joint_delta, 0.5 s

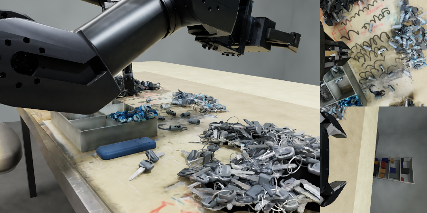R joints -1 -10 0 -118 -7 43 4, 566 -239 194, 95 11 -28, 12 -99 3, 107. L joints -72 39 -93 -91 137 54 52, 388 104 78, 1 -14 -99, -42 -90 13, 12. Camera 6 -637 226, 54 81 -25, 83 -55 1

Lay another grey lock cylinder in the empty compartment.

L580526525368559305552488
